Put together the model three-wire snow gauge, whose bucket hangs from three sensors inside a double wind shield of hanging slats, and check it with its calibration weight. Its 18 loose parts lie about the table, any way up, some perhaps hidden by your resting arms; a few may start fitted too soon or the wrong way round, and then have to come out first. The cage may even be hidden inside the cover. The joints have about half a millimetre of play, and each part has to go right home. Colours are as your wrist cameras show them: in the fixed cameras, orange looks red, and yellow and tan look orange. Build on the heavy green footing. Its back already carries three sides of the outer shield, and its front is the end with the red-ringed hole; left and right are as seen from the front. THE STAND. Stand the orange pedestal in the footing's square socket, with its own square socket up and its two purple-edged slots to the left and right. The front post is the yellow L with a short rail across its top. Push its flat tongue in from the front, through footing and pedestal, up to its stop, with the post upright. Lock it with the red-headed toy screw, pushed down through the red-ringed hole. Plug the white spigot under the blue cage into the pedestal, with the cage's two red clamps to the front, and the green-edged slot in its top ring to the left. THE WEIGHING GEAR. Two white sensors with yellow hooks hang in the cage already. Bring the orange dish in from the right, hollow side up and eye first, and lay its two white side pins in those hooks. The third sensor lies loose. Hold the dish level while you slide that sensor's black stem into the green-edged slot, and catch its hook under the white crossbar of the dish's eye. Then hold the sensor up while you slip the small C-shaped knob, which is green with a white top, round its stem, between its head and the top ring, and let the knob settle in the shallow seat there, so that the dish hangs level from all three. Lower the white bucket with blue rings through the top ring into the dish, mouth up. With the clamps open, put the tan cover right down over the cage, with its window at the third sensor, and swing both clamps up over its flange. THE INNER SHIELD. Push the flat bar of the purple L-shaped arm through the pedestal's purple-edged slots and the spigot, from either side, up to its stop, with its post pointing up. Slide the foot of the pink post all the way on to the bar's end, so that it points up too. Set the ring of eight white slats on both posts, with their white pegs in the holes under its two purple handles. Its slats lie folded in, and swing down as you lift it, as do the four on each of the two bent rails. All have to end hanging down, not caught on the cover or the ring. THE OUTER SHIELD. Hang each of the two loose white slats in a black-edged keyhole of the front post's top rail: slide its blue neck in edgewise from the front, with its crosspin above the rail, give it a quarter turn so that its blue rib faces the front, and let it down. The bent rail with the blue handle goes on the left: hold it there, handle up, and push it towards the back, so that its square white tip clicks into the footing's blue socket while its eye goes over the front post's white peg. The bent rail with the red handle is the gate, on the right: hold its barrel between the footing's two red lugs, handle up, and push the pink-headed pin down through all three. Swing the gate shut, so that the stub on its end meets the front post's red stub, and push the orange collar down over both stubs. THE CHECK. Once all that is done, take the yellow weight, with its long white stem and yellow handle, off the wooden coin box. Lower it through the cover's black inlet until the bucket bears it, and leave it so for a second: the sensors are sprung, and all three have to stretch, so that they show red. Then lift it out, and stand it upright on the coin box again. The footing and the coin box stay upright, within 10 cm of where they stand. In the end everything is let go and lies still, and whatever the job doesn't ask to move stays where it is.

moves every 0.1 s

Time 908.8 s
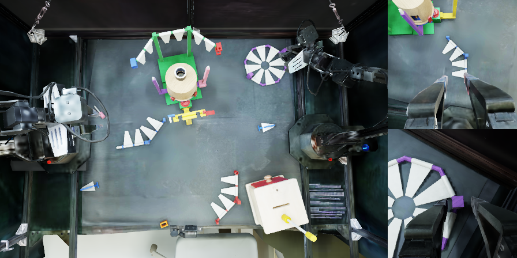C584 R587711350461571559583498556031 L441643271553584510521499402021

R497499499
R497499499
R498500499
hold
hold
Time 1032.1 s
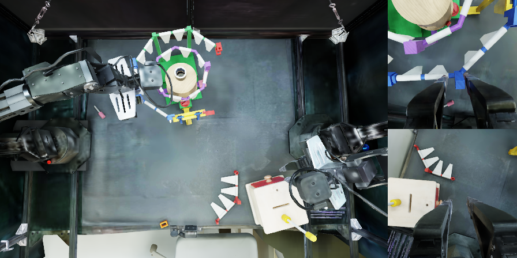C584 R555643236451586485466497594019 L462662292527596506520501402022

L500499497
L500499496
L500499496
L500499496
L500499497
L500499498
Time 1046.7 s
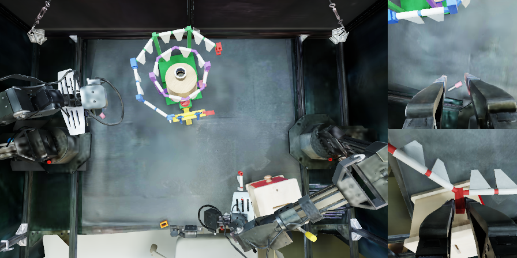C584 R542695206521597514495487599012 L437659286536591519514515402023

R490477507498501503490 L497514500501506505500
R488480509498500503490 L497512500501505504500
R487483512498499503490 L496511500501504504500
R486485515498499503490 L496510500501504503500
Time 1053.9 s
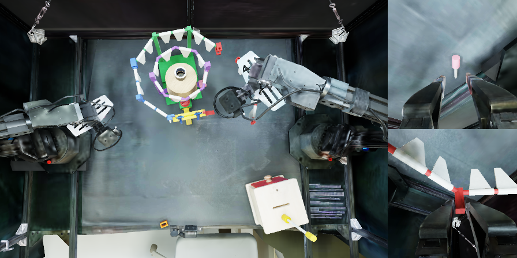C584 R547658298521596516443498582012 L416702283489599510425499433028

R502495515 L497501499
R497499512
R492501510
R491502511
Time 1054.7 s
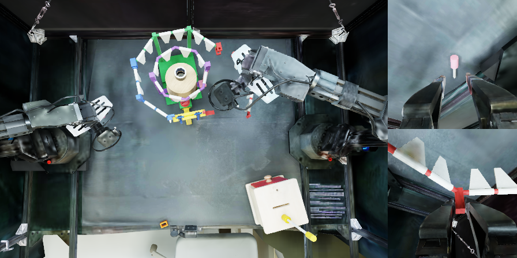C584 R544660303521596516443499582012 L416702283489599510425498434028

R493500509
R494500509
R494500509
R495499508
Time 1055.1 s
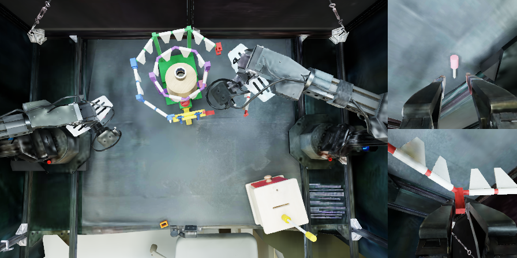C584 R542661304521596517442499582012 L416702283489599510425498434028

R495499508
R496499508
R495499508
R496499508
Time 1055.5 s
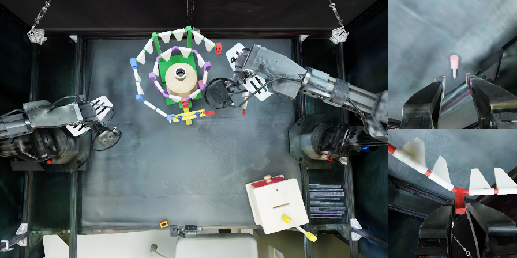C584 R541662304521596517442499582012 L416702283489599510425498434028

R495499509
R495499509
R496499509
R496499508
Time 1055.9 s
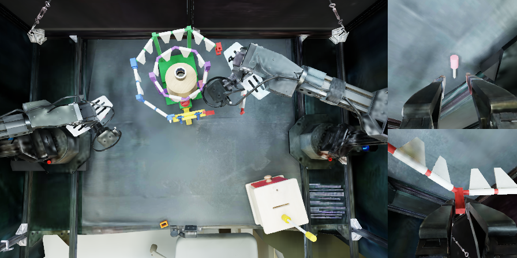C584 R540663305522596517442499582012 L416702283489599510425498434028

R495499508
R496498507
R497497506
R499497506
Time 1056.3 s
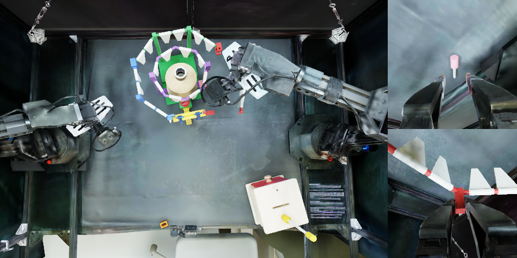C584 R539663306522596517442499582012 L416702283489599510425498434028

R499496506
R499496506
R499496506
R499498504
R499499502
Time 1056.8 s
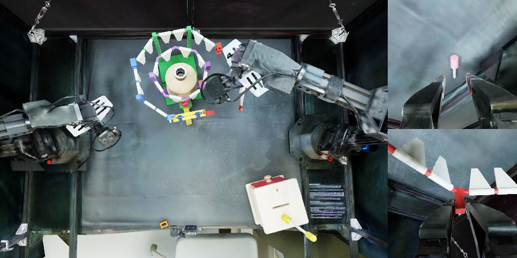C584 R539662307521596517443498582012 L416702283489599510425498434028

hold
hold
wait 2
L499509500
L497518501
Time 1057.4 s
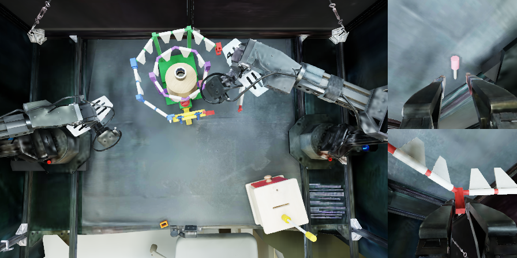C584 R539662307520596517443498582012 L416703283490599510425499434028

L497521501
L496516501
L496513502
L496512501
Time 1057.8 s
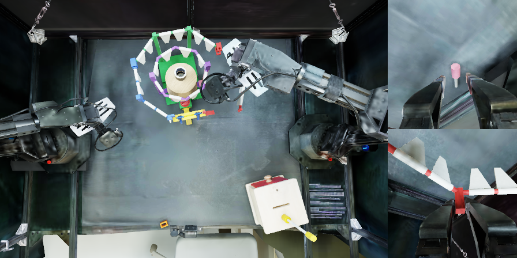C584 R539662307520596517443498582012 L416709283490599510424499435028

L496511501
L497508501
L497508501
L496508501
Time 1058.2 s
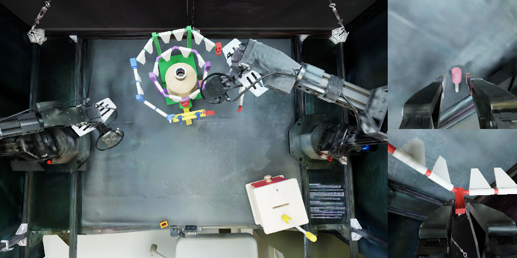C584 R539662307520596517443498582012 L415712284490599510424499436028

L496509501
L496508500
L496506500
L497503500
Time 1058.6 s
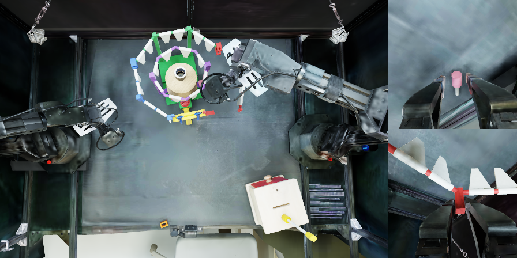C584 R539662307520596517443498582012 L415714284490599510424499436028

L497502500
L497501500
L497501500
L497501500
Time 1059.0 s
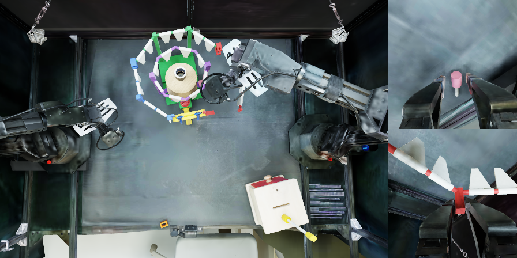C584 R539662307520596517443498582012 L415714284490599510424498435028

L498500500
hold
hold
hold
L499500500499500500472
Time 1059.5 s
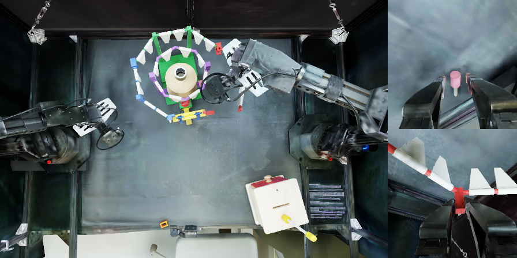C584 R539662307520596517443498582012 L414714284489599510425498434021

L500500500499501500472
L500500500500501500485
L500500500500501500488
L500500500500501500488
L500500500500500500488
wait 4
L500494500
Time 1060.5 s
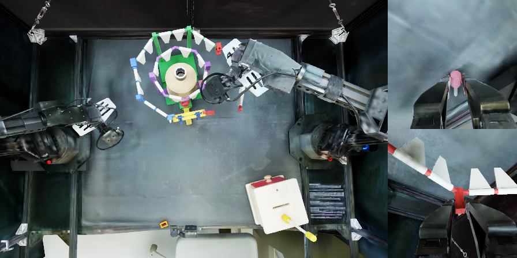C584 R539662307520596517443498582012 L414714284489599509425498434013

L500488500
L502483501
L504481501
L506481502
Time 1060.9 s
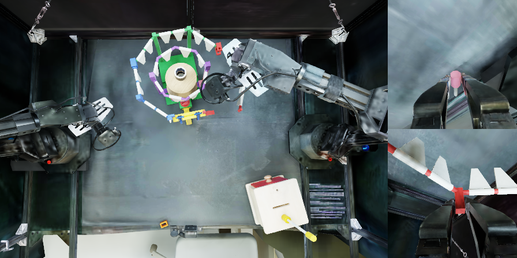C584 R539662307520596517443498582012 L413710283488599509425496434013

L509482505502499497490
L513483507503498495490
L514483508504497494490
L514483509505496494490
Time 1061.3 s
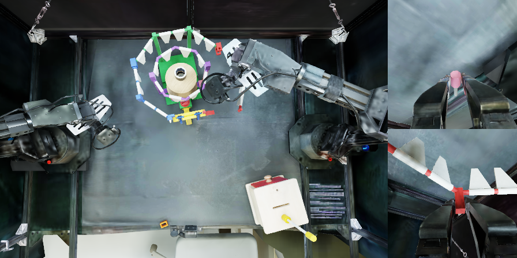C584 R539662307520596517443498582012 L415705285491599511426501432013

L515482509505496494490
L513486508504497495490
L514487509504496494490
L516487510505495493490
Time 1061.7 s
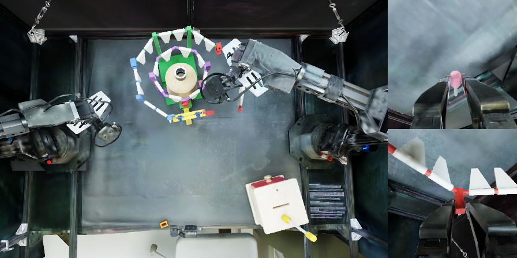C584 R539662307520596517443498582012 L417701287495599515430507429013

L518487512506495492490
L519487512506495491490
L517488510505496492490
L517487510505496492490
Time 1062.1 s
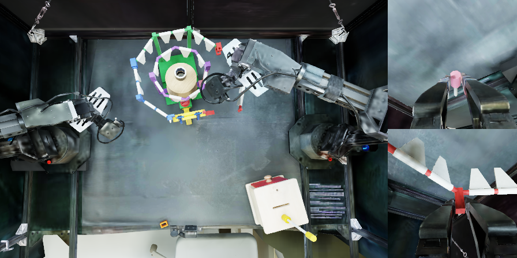C584 R539662307520596517443498582012 L420699290501598521435516426013

L518485511505495491490
L519484511505495491490
L520484511505495490490
L518485510505496491490
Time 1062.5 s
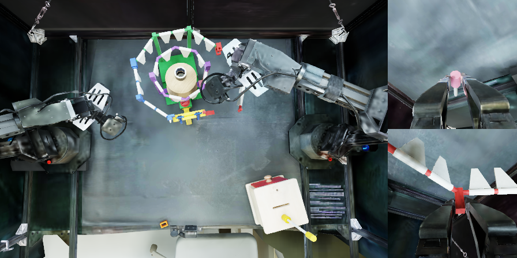C584 R539662307520596517443498582012 L424695293507596526441525423013

L517485510505495491490
L518483510505495491490
L518482510505495490490
L519482510505496490490
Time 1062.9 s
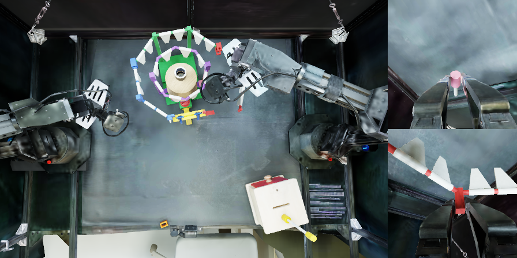C584 R539662307520596517443498582012 L427692296513594531449533421013

L518483509504496491490
L518482509504496491490
L518481509504496490490
L518480509504496489490
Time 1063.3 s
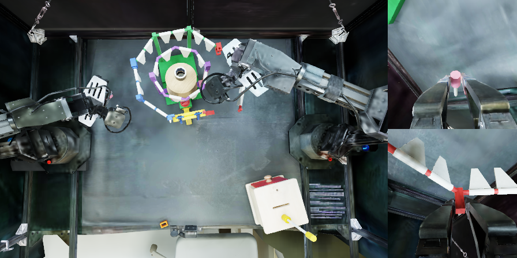C584 R539662307520596517443498582012 L430688299519592535456540420013

L518479509505496489490
L517481508504496490490
L517480508504496490490
L517479508504496489490
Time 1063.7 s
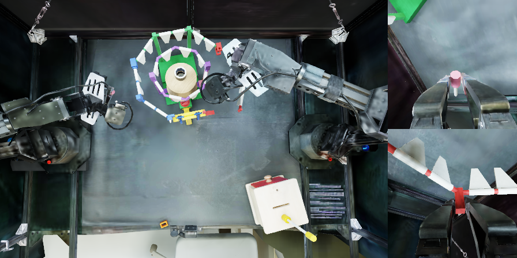C584 R539662307520596517443498582012 L433684301524589539463546419013

L517478508504496489490
L517478508504496489490
L517478507503496489490
L517478507503497489490
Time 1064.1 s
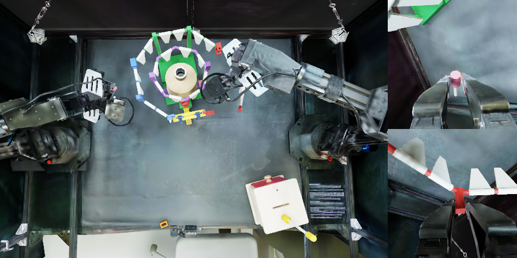C584 R539662307520596517443498582012 L437679303531584544473552419013

L517476506503497489490
L516475507503496489490
L516475507503496489490
L516477506503497489490
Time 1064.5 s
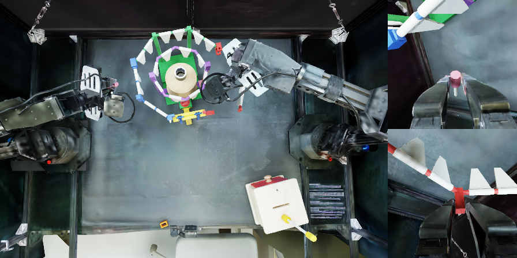C584 R539662307520596517443498582012 L439674305537580548482557419013

L516476506503497489490
L516475505503497488490
L516475505502497488490
L516474505502497488490
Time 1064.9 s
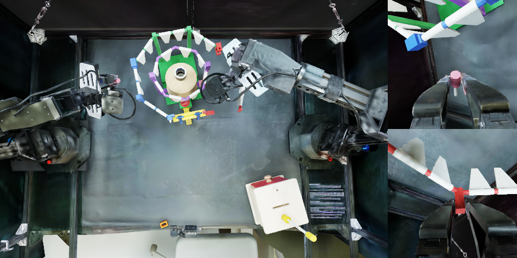C584 R539662307520596517443498582012 L442669306542575551492559420013

L515474505502497489490
L512479504502498491490
L513479504502499491490
L515478505502499490490
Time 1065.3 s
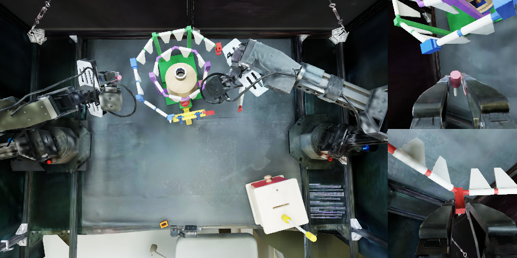C584 R539662307520596517443498582012 L445665307547571553498561421013

L516475506502498489490
L516475506502497489490
L515474507502497489490
L514477506502498491490
